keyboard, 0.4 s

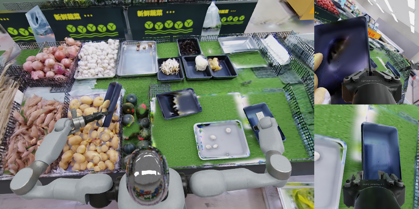R 743 1270 595, 33 87 36, 90 -40 15, 43. L -322 1076 624, 82 28 51, 56 -60 -57, 4. Camera 1363, -1 85 53, 100 1 0

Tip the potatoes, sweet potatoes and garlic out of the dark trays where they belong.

L> a39 r26 w25 q5 l14 x4
